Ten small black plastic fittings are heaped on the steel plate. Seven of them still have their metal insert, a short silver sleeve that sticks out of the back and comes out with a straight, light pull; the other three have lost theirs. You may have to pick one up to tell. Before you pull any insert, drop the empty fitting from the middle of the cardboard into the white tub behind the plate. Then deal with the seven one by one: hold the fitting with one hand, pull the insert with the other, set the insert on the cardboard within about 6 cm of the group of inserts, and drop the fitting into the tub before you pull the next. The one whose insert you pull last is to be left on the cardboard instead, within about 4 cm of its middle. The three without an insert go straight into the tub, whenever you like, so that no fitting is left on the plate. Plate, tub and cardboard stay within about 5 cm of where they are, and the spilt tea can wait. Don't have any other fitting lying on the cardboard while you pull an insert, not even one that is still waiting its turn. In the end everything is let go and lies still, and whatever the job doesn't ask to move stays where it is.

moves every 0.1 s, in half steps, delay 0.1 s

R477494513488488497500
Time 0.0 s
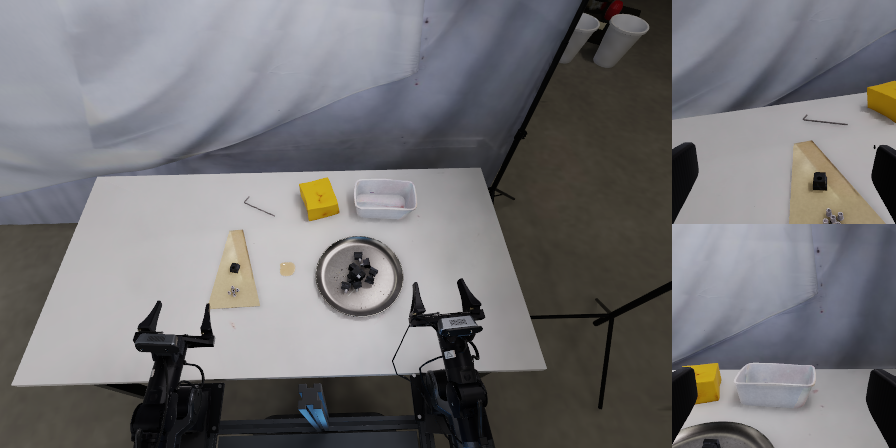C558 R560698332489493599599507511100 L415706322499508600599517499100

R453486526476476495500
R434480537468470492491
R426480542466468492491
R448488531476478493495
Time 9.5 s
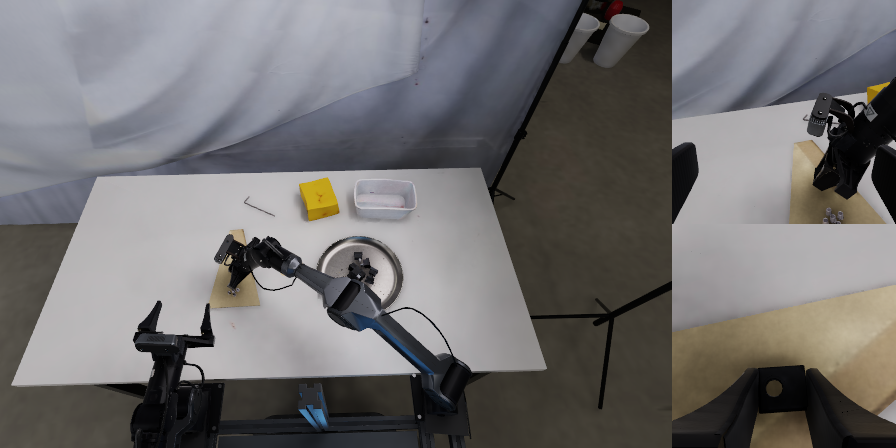C558 R424753370443579520533500594027 L415706322499508600599517499100

R527394489
R522432495
R516470499
R512496503
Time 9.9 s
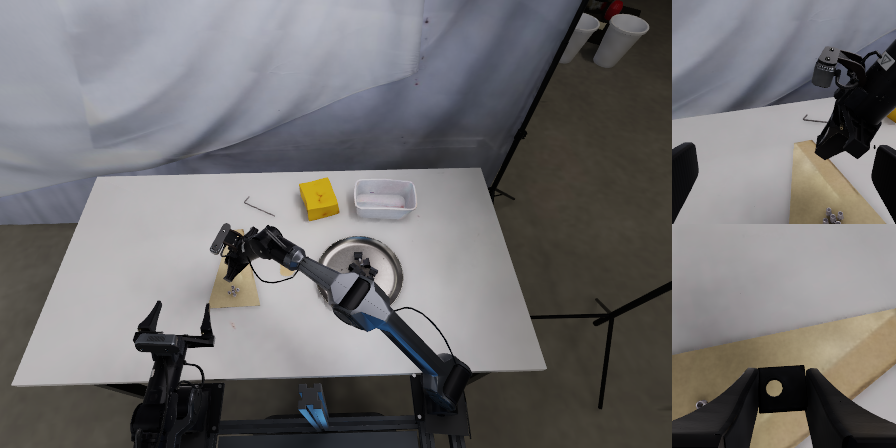C558 R426737368441578520532500595027 L415706322499508600599517499100

R510504505
R510502505
R508502506
R506500506
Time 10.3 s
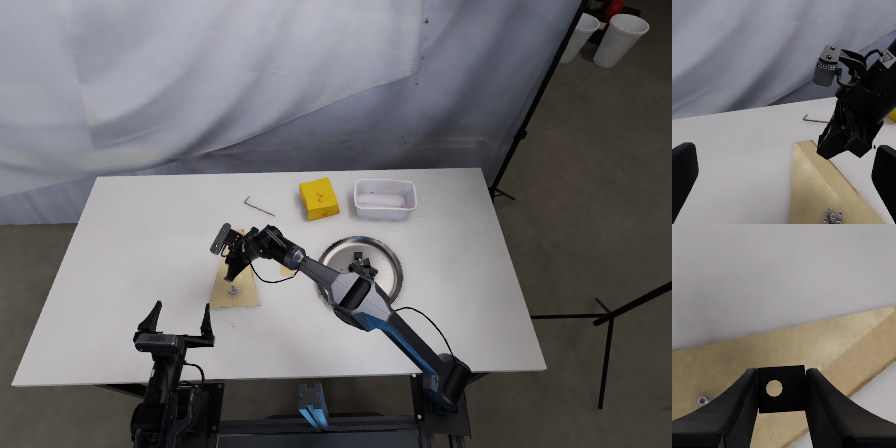C558 R426738368442579520532500595027 L415706322499508600599517499100

R506500506
R502498504
hold
hold
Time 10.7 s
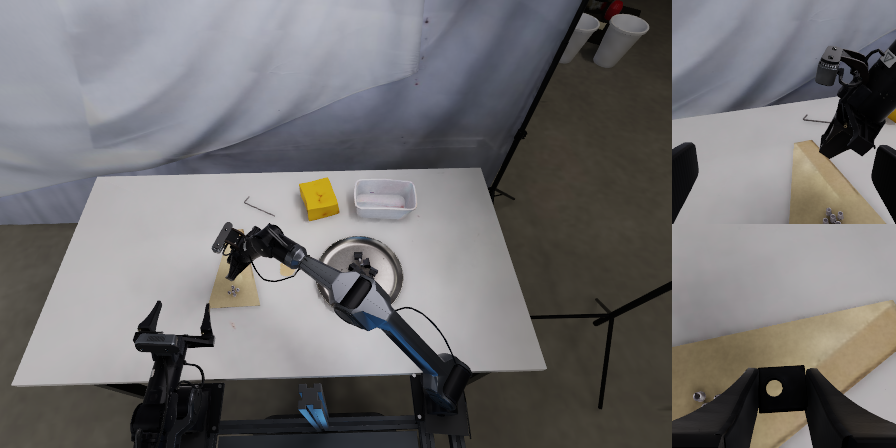C558 R428738369442579520533500594027 L415706322499508600599517499100

hold
hold
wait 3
R528496507498506498490
R557494515496512494490
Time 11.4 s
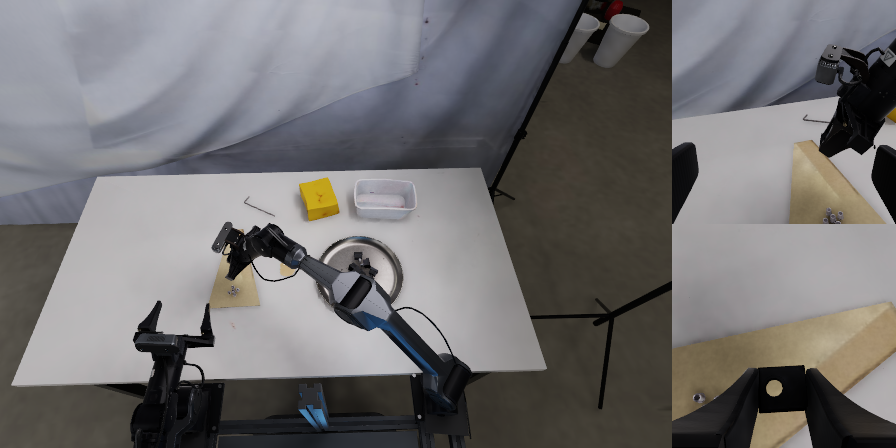C558 R428738369442579520533500594027 L415706322499508600599517499100

R579488524496518492490
R559486523498516498490
R559484525500516498490
R565486523500516498490
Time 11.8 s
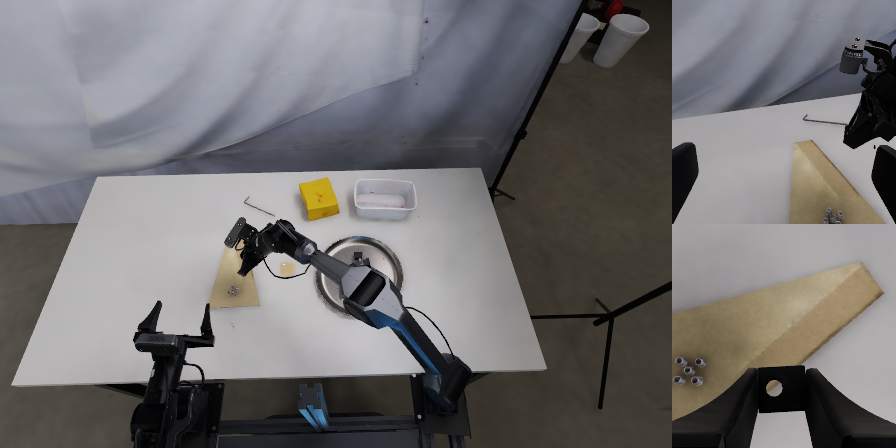C558 R438736371448582522540501592026 L415706322499508600599517499100

R579486524500518498490
R559488521500514500490
R559488523502516500490
R565488521502518500490
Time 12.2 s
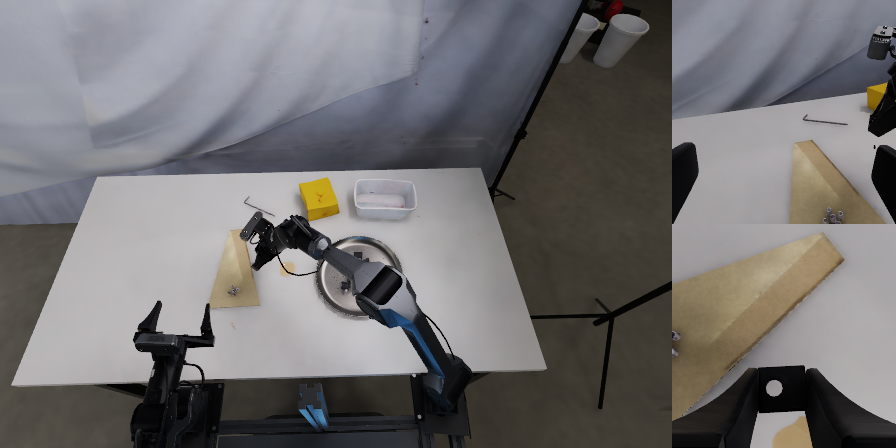C558 R449735374451584525548501588026 L415706322499508600599517499100

R579488524502520500490
R559490521502516500490
R559490523502516500490
R565490523502518500490
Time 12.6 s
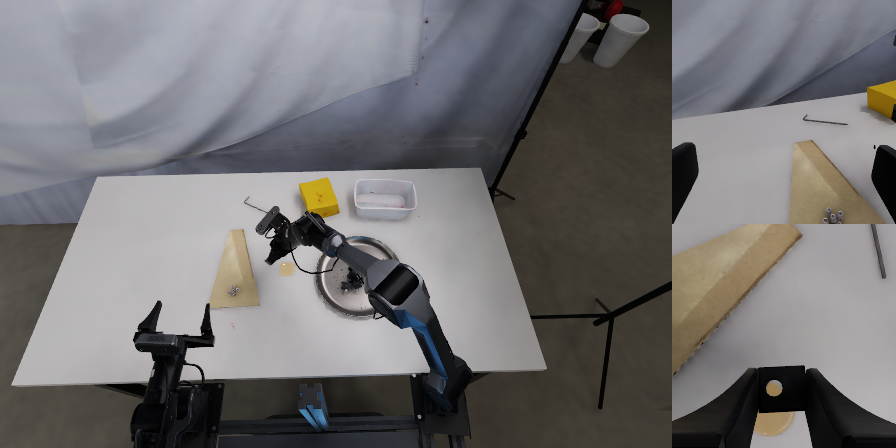C558 R460733377455584530555501583026 L415706322499508600599517499100

R579490526502520500490
R559492521502516502490
R561492525504516502490
R565494525504516500490
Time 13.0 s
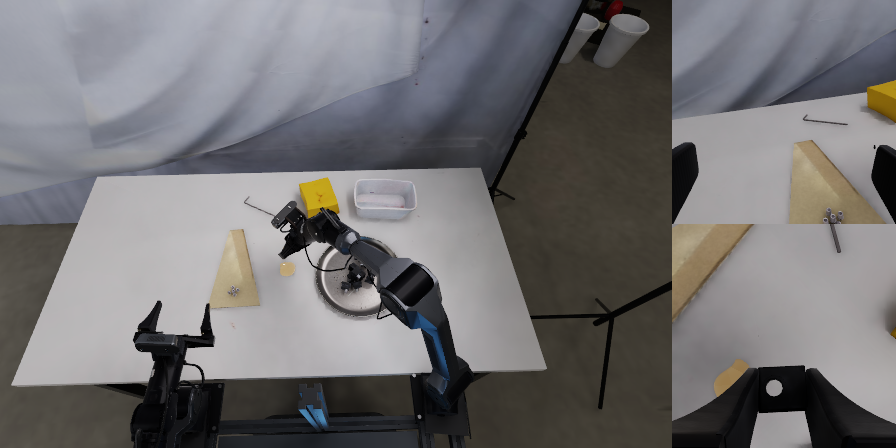C558 R471732381458584534563500578026 L415706322499508600599517499100

R578494530502520500490
R559494525502516500490
R559496527502516500490
R565498529502516500490
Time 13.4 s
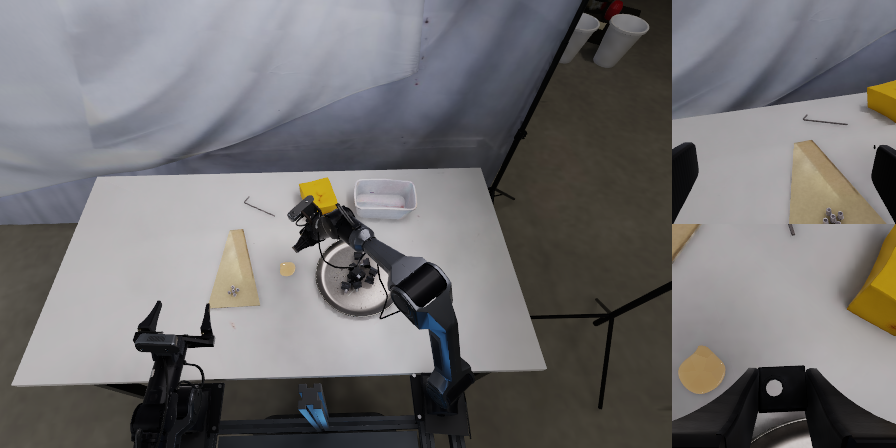C558 R482731385462585538570499572026 L415706322499508600599517499100

R576500536502520500490
R557500527502516500490
R557500529502516498490
R562500533502516498490
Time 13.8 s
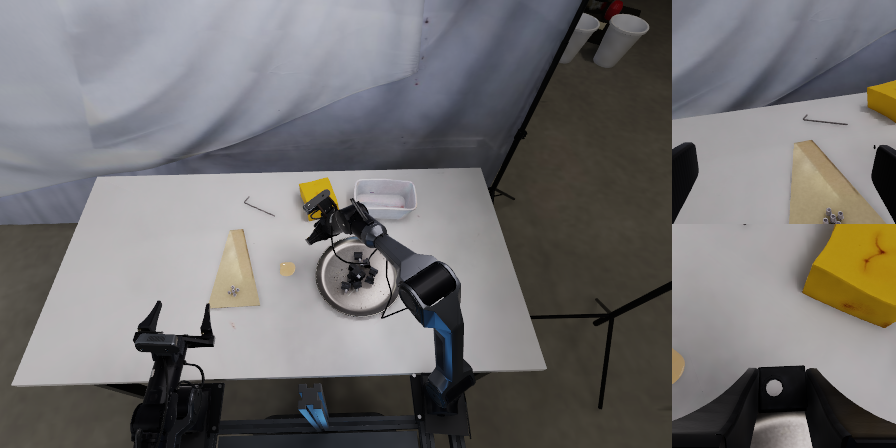C558 R492731390467585541576499565026 L415706322499508600599517499100

R576502540502518498490
R559502529500514498490
R557506529500514498490 L502502504494502500495
R560508533500516498490 L504506508488502497495
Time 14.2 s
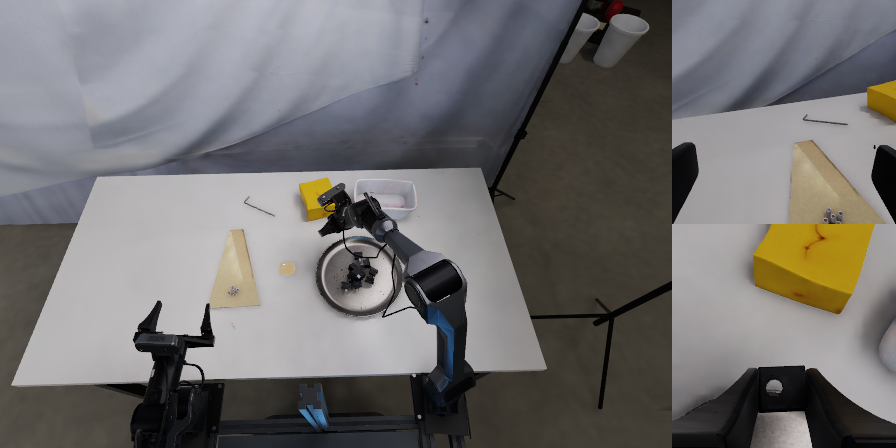C558 R502731395471585544581497558026 L415706322499508600599517499099

R572508542498518498490 L505508510482502497500
R554508533498514498490 L506502508486502497500
R554512533498514498490 L508504508486504497494
R558516535496514496490 L509506511484504495494
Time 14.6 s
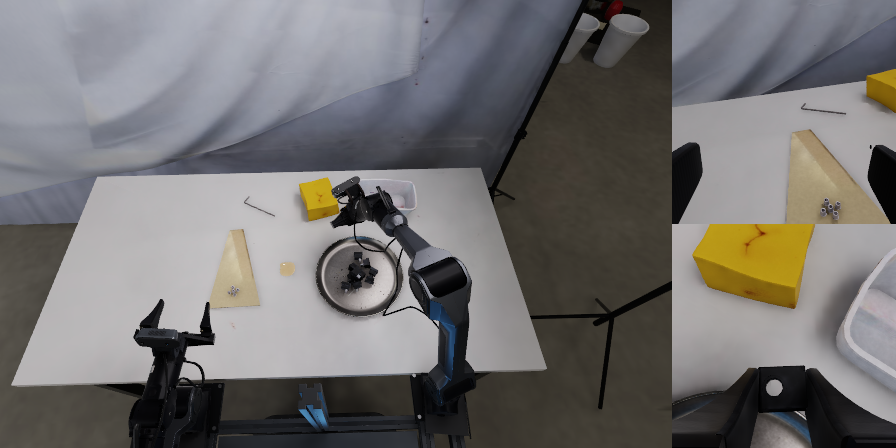C558 R512731402476585547586496551026 L415707324500515599599516498094

R572518542496518496490 L509508511482506495500
R554516531496514496490 L508504508486504495500
R554514531496514498490 L508506508486504497494
R558514535496514498490 L507508510484504497494
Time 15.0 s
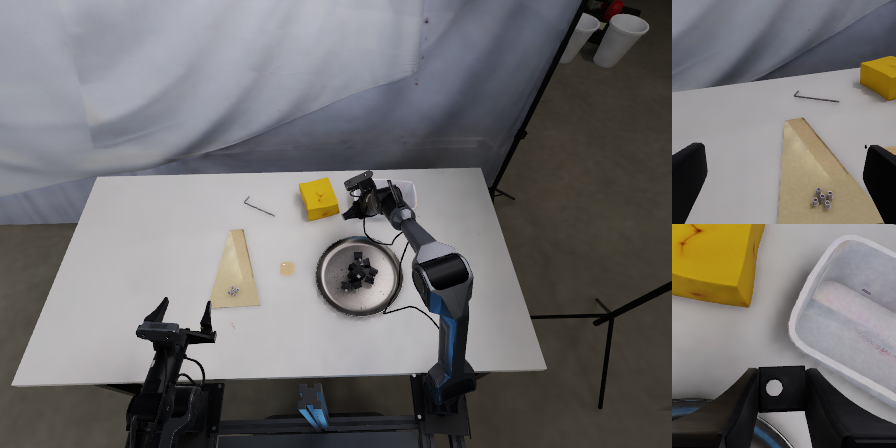C558 R522732408481586548590495544026 L416708325502522598599514495088

R572516544496516498490 L509508513480504497500
R556514531498512498490 L507506510484504497500
R556516531498512496490 L507506510484504497494
R558516535498512496490 L507508512484504497494
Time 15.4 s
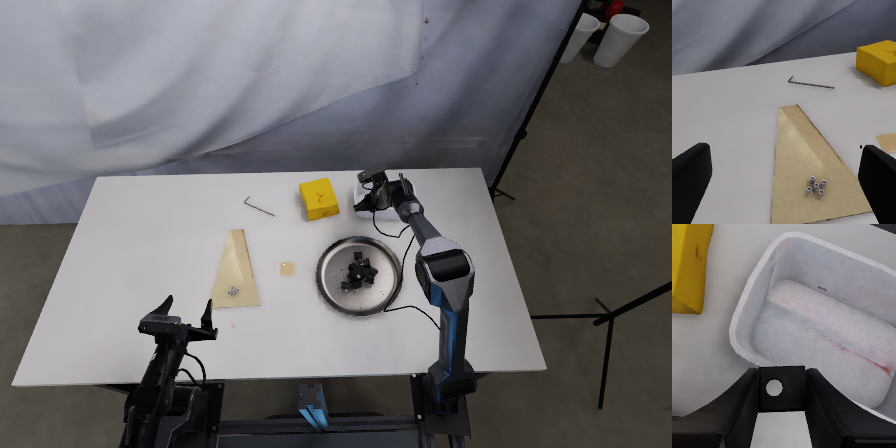C558 R531733414486586549593495536026 L417709326503530595599513493083

R568516544498516498490 L509510515482504497500
R565526554498516498490 L509514517478504497494
R557534561498514498490 L511516519474504497494
R535532548498508498490 L509512515480504497500
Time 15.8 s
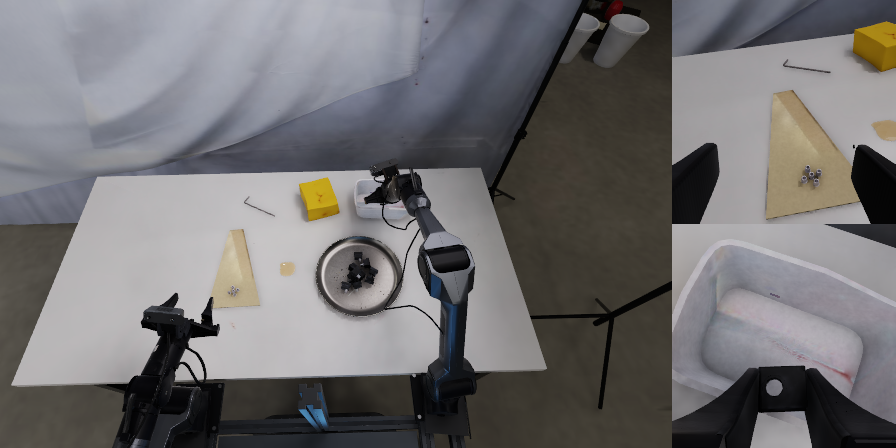C558 R541735422491586550595493529026 L418711328504539592599511491074

R515540549 L513514517478504497494
R501544554 L515518519476504497494
R496534540 L515524523472504497492
R499524516 L517526523470504496494
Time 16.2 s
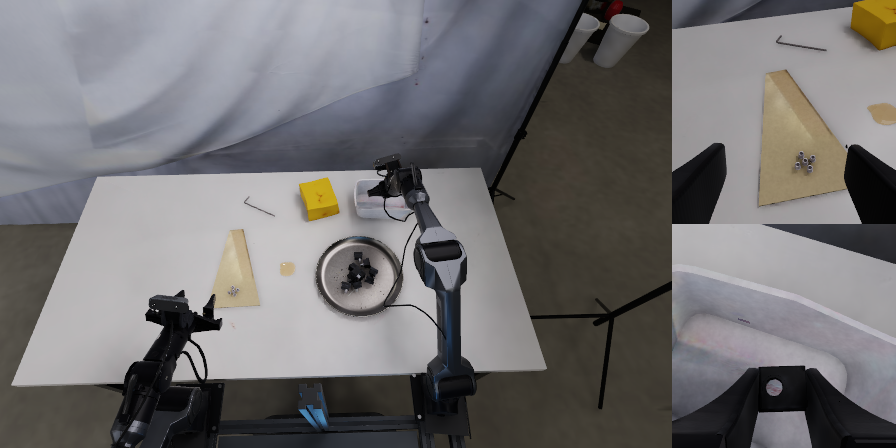C558 R544741432492586550596493526026 L419714331506550586599509488066

R500512500498500500517 L519528523470504496491
R500504500500500500517 L519528523470506498494
R501488474498500500515 L519528519472504499492
R501472448 L517526517476504499494
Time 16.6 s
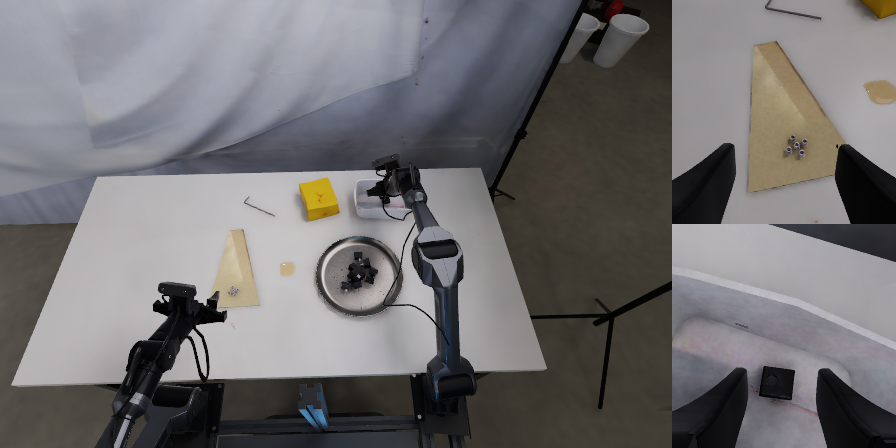C558 R544743432493587549596493527041 L421718335508563577599506485055

R500458432498500500500 L515524515478502499500
R486464427496498500507 L513524515478502499494
R474478425492496502507 L513524515478502499494
R464494418490496501500 L513526515480502501500
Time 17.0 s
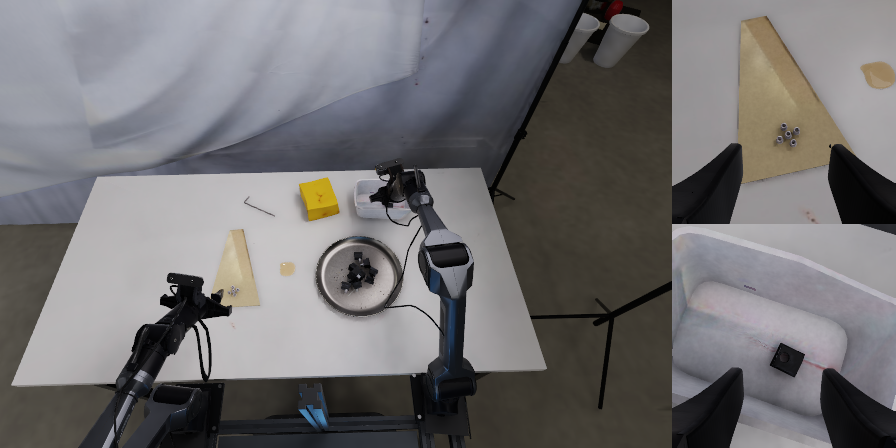C558 R545737421493588546596494526047 L423722337509572569599504483047

R467500442492496502500 L512518509486502499500
R465502440492496502507 L512518509486502499494
R465500434492494502507 L511522511484502501494
R462502420488494501500 L513526513480502501500
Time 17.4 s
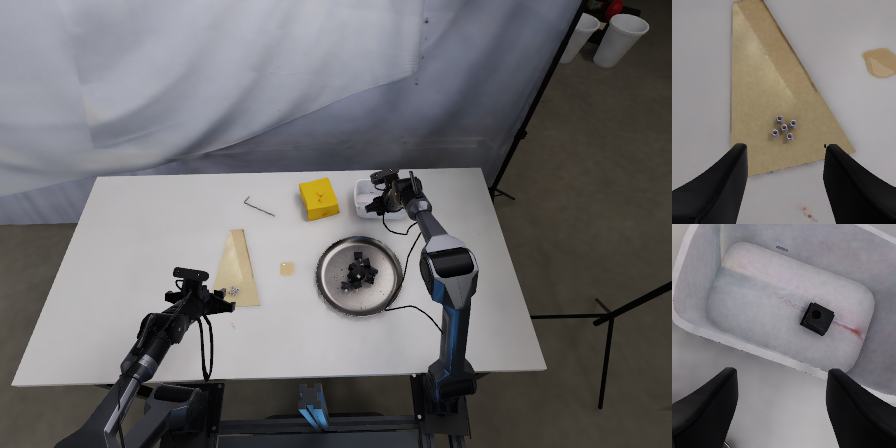C558 R541737411492591541596495529053 L424725339509577563598503482042

R469502442492496502500 L512520509484502501500
R467502440492494500507 L510520507484502501495
R466504428490494499507 L510524507484500501495
R463506414488492499500 L512526509482500501500
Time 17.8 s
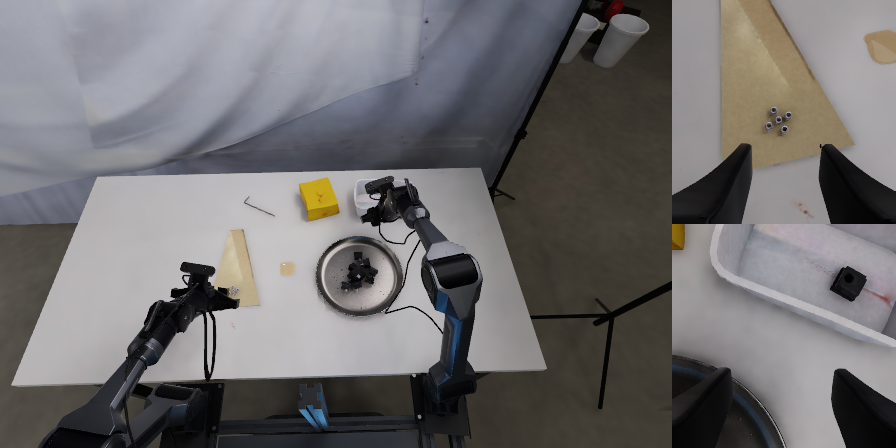C558 R536737401491593536595497532060 L425730340509583555598502481037

R469506436492494500500 L510520507486500501500
R471506434492494500506 L510520507486502501495
R470506426490492499506 L510524507486502501495
R470506424490492499500 L512524507486502501500
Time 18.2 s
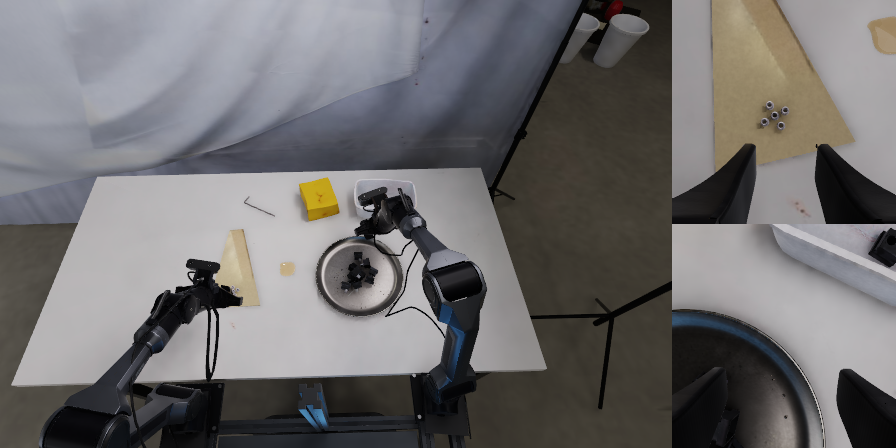C558 R532737390490594532594498535066 L426733341509587549598501481032

R464506420490490499505 L512526507484502501500
R464506416490490499505 L512526505482502501500
R473506434492492500500 L510520503486500501500
R477506441492494500508 L510522503488502501490
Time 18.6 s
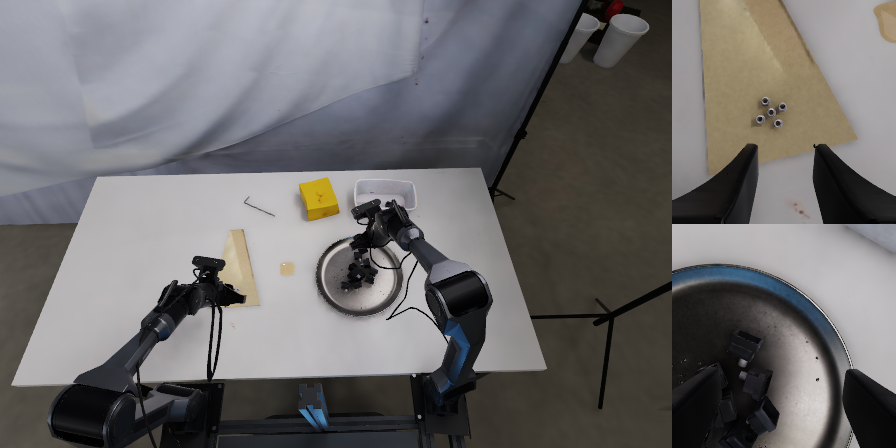C558 R527736378489595528591499541072 L427737343508590543598500480031

R479506445492494500508 L510522503488500501490
R483506451492494500500 L510520503488500501495
R482506453494494500500 L510516503490500501500
R486506459494494500500 L508514500490502501500
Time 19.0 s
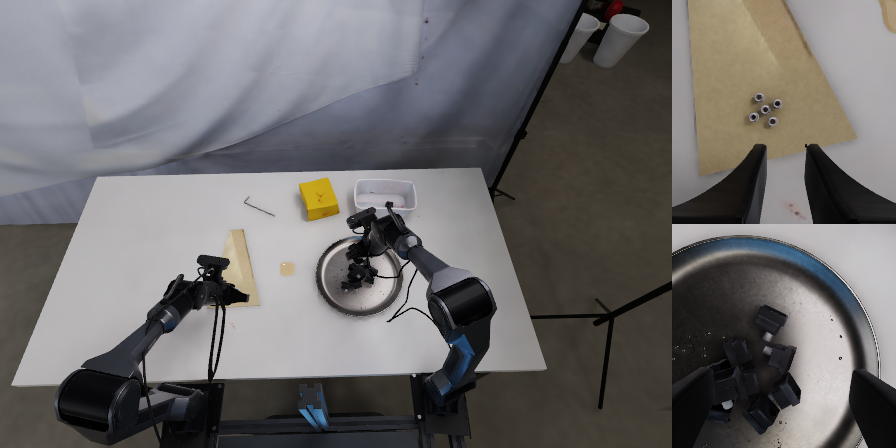C558 R525736372489596525590499544079 L429740343508592538598500481021

R486508461494496500500 L506514500490502501500
R488506467494496500500 L506512498492502502500
R490506467494496500500 L506512500492502502500
R490506469494496500500 L506512498492502502500
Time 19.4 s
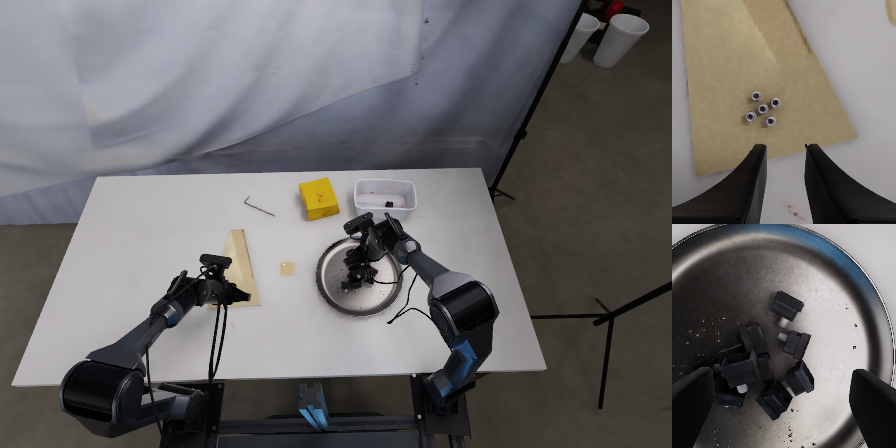C558 R523736368488596524589499546079 L429741344507593535598500481021

R490506469 L506514500492502502500
R490506469 L506514498492502502500
R491506474 L506512498494500502500
R493506480 L506506498
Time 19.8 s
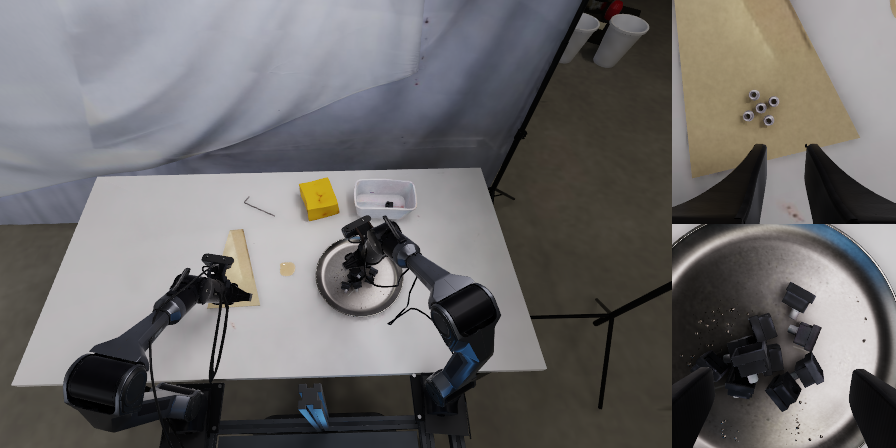C558 R522736365488597523588500547079 L429743344507594532598500480021

R497506484 L504504498
R499506486 L504502500
R499506486 L504504500
R497506490
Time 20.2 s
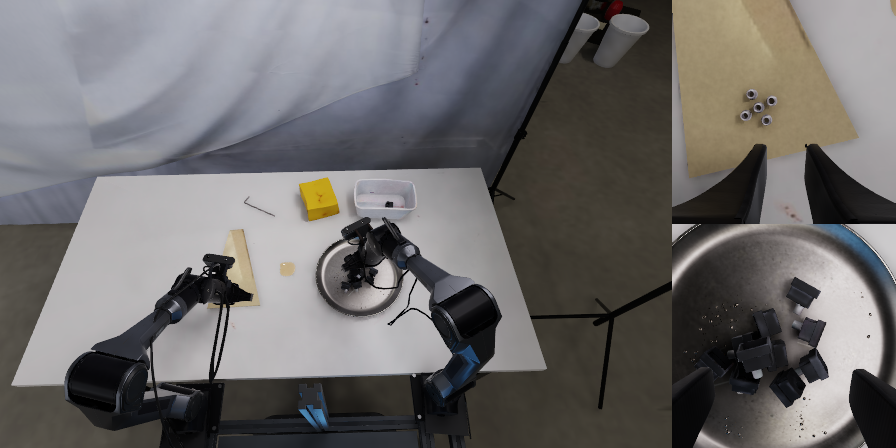C558 R522737364488597522588500547079 L430743344507595532598500480021

R496504494
R498502496
hold
hold
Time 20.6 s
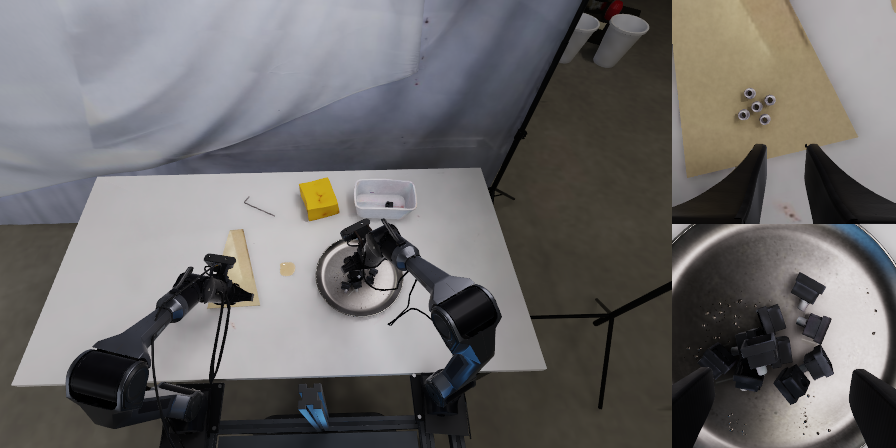C558 R521737363488597521588500547079 L430744344506595531598500480021

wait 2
R494502498502488496488
R488506495502478494488
R488506495502480494494
R488508495504478494489
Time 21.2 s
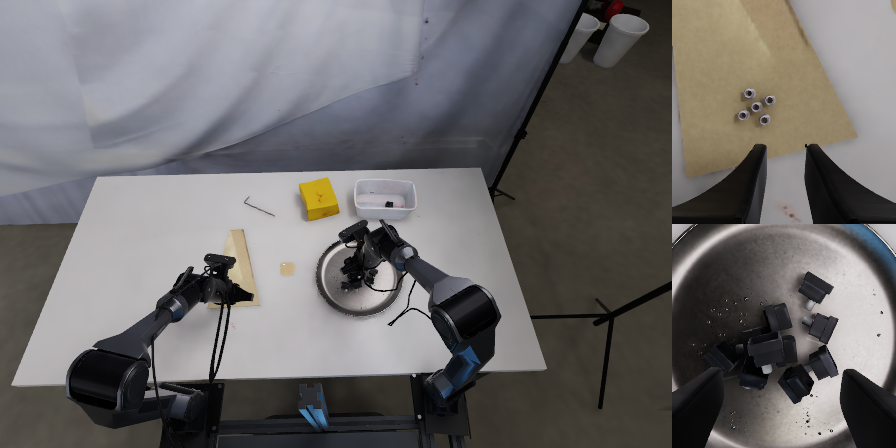C558 R520737362488597521586500551068 L430744344506595531598500480021

R488510497504476494489
R490510499504478494494
R488508503506476494490
R486510503506476494491
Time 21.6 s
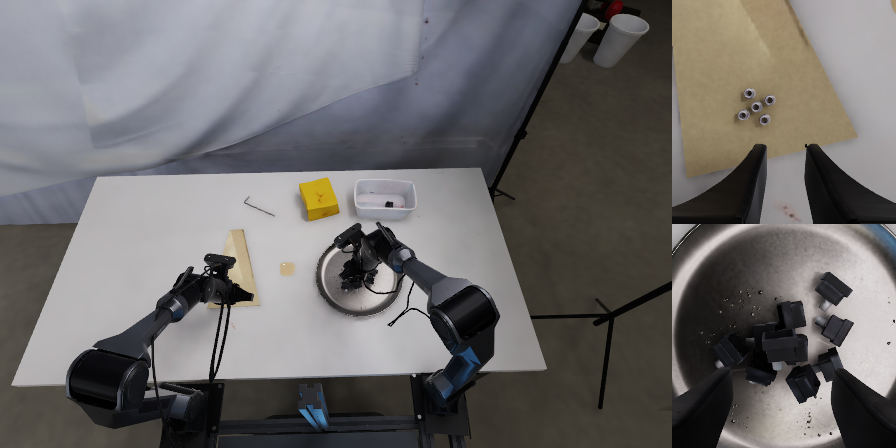C558 R518738360488597520580498560056 L430744344506595531598500480021

R490510505506480494495
R496508506504488496500
R500506508504494498500
R499506510504496498500
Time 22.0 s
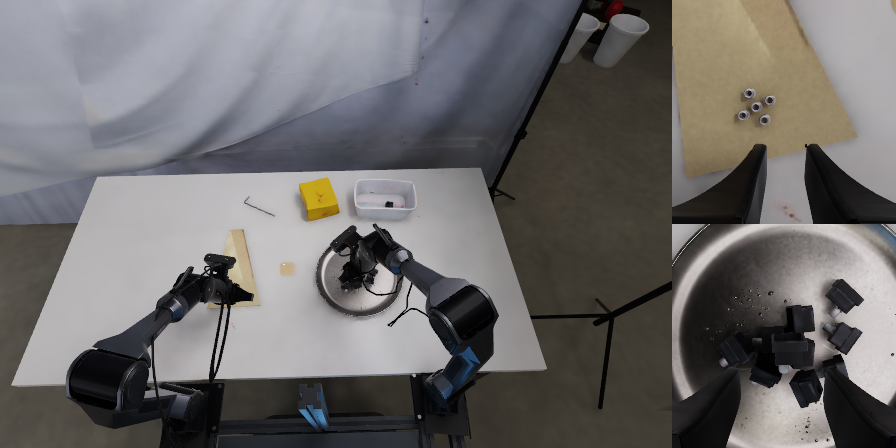C558 R517738360488597520575496566049 L430744344506595531598500480021

R499506510
R499506510
R500504508
R500504504
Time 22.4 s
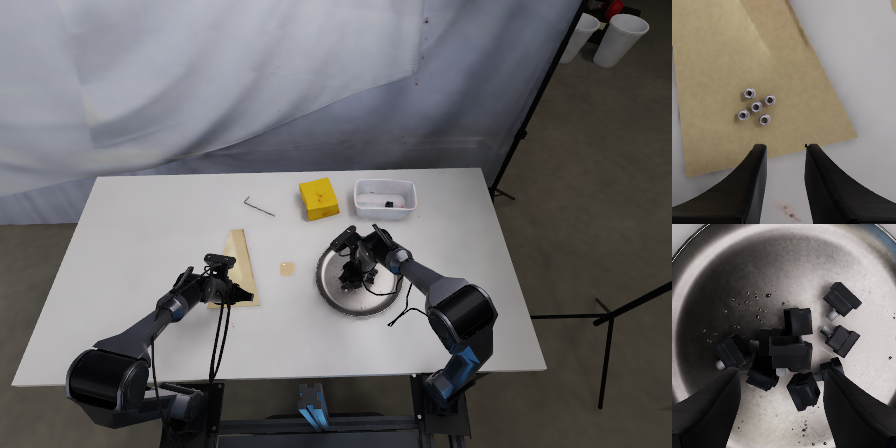C558 R517739360488597521574495567049 L430744344506595531598500480021

hold
hold
hold
hold
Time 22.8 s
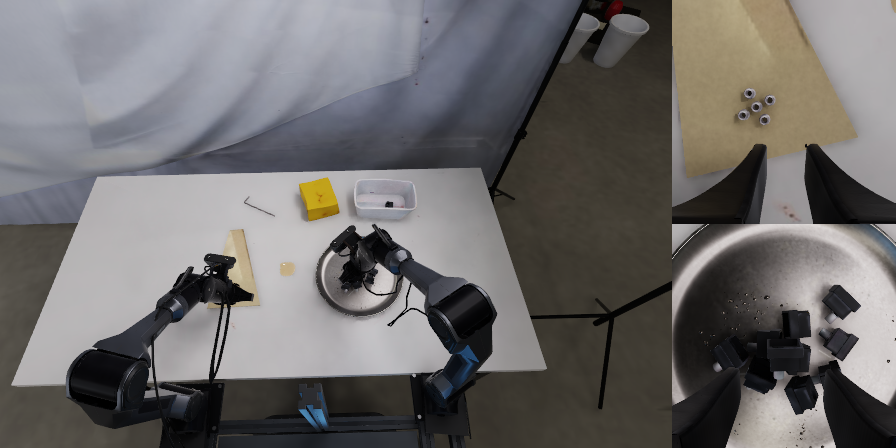C558 R517739361488597522574494567049 L430744344506595531598500480021

R500504508484498497493 L520496507510508497500
R499508514468496492493 L541492516520516495500
R497528512470496494500 L561490525528520492500
R500544504480500497500 L567486528533522490500
R498556502492502500500 L571484528533522488500
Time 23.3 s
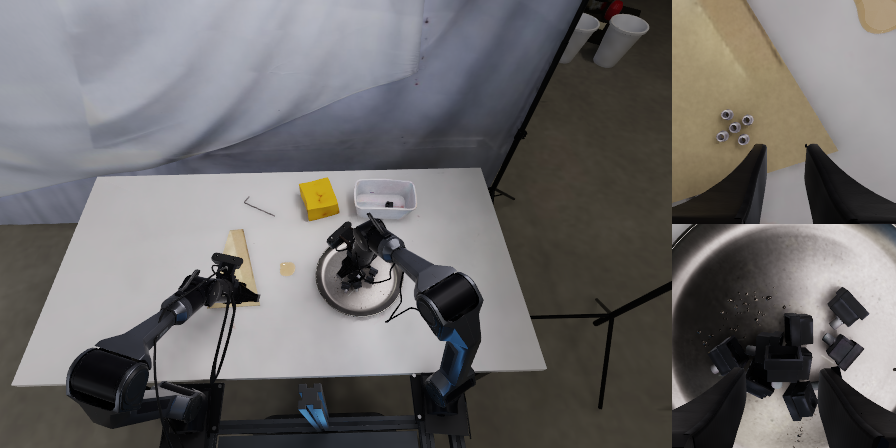C558 R516743363491599510571499570042 L436743346511592538596500473021

R496556506 L573484530533522488500
R496544506 L577484530533520486500
R496534506 L578486530533518486500
R496516504 L580488530533518484500
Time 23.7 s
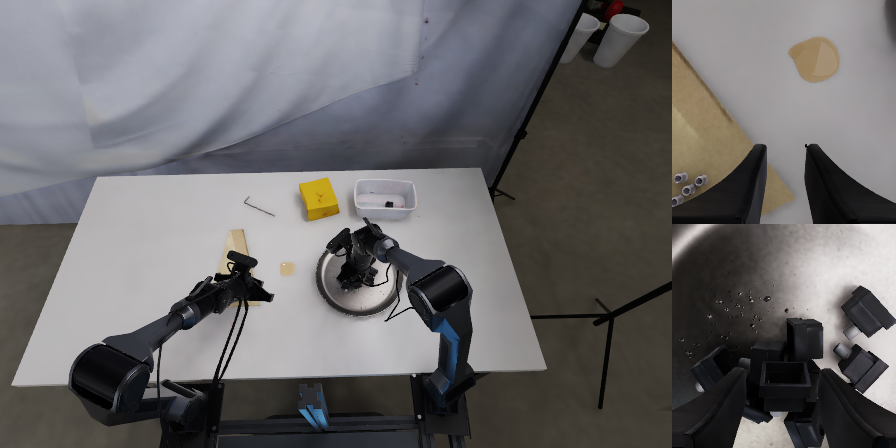C558 R516751363492599508571500570042 L449741351522583551592500461021

R498506502 L580486532533518484500
L578486532531518482500
L578484532529516482500
L577484528527516481500
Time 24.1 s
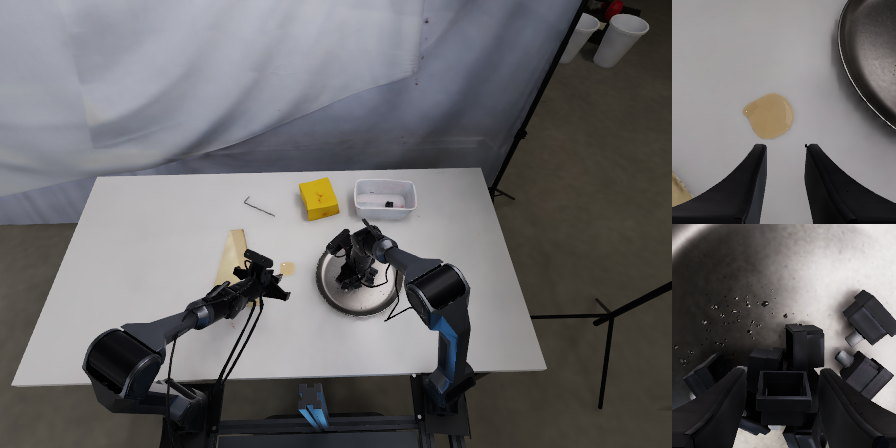C558 R515753364492599509571500570042 L461739356534572561587500452021

L575482528527514481500
R500500498498502502460 L570476532527512481500
R500500500498502502460 L568474532527510481500
R502500500498502502472 L563474529527508481500
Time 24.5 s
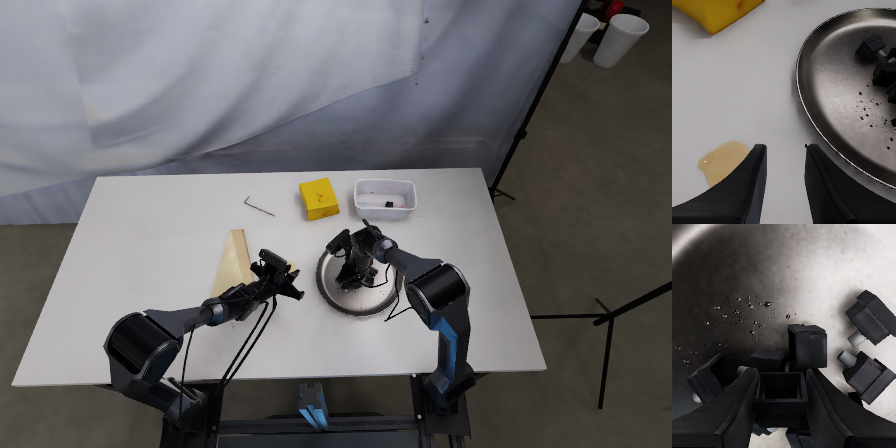C558 R515753363491599508572501570027 L473739360545561565583499444021

R502500500500500500475 L559474527525508483500
R502470500500502500475 L553476527523506483500
R504440500500502500475 L549476525523506485500
R504442500 L533478518517504489500
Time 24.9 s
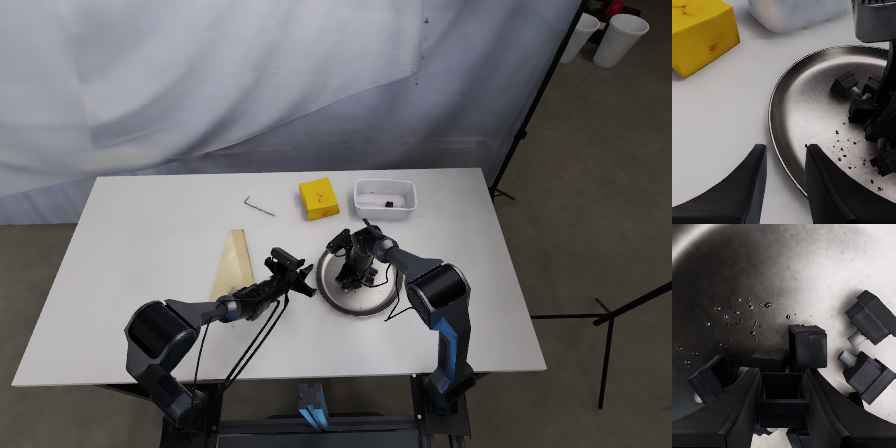C558 R515752363490599508572501569026 L483738363553550569580499440021

R501444510498514506490 L529480518517502489500
R501452520497526512490 L531480520517502487500
R498458530495538518490 L537480520517504487500
R496462534493542522490 L537478520519504487500
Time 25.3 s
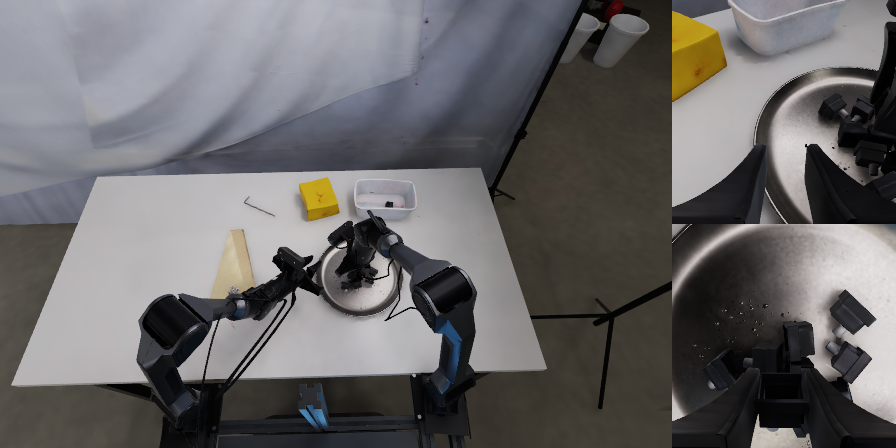C558 R515745365488599508577505564026 L488737366557543570578499438021

R494466536493544524490 L535476518517504487500
R492472536491544524490 L535478516517504487500
R492476534489542521490 L531478516517502487500
R494478532489540521490 L531478514517502487500
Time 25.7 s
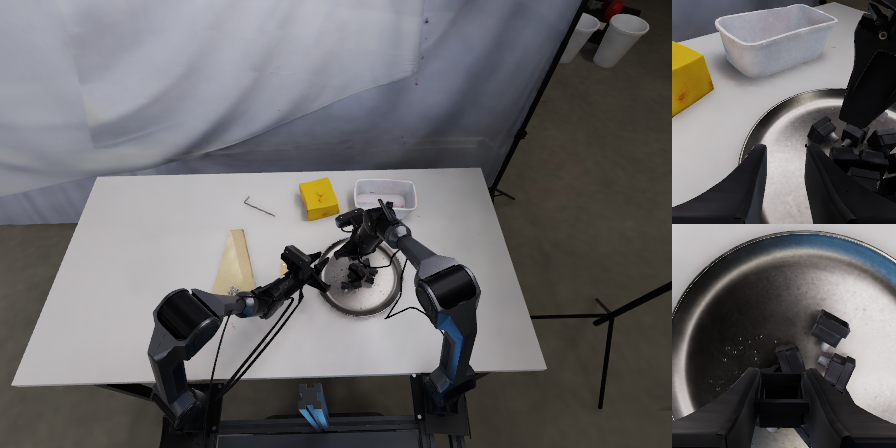C558 R514740372478597509588516544026 L494736368561535571576499435021

R495480528489536519490 L527478513517502487500
R495480526489532517490 L525478515515502489500
R493482524491528518490 L521480515515500489500
R495482524491526516490 L521480513513500489500
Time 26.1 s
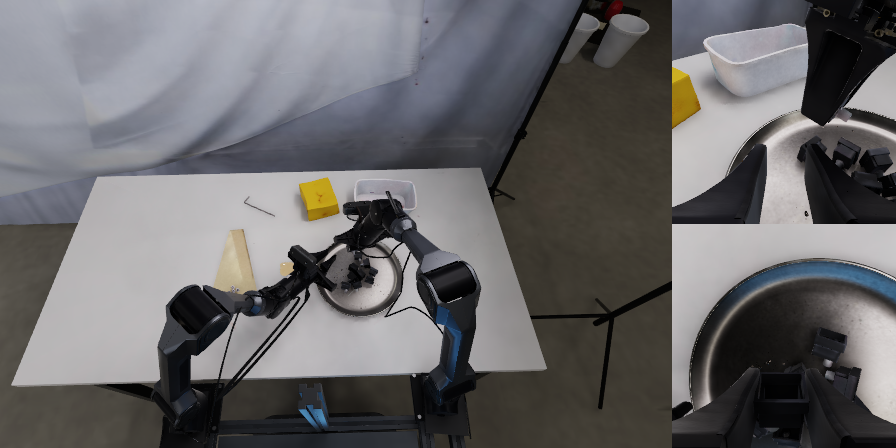C558 R514738377470595509593527525026 L499735370564528572575499434021

R495482522491524516490 L519480511513500489500
R495484520491522514490 L517480511513500491500
R495486512493516510490 L509480511510500493500
R496490506479552511490 L509480511510500493500
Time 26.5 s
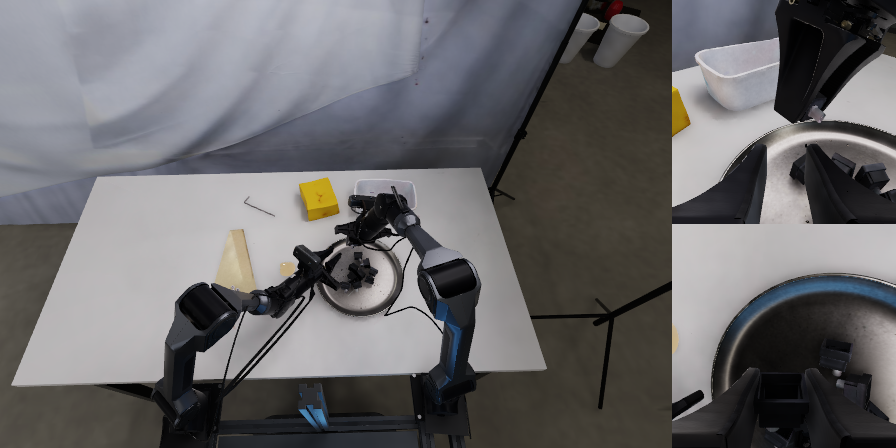C558 R513736380464593510593535511026 L502735371566523572574499433021

R498492502463590514490 L511482511511500491500
R498494500449620517490 L514482509513500491500
R498494500445630519490 L516480507513500491500
R498494500461590514490 L510480505510500493500
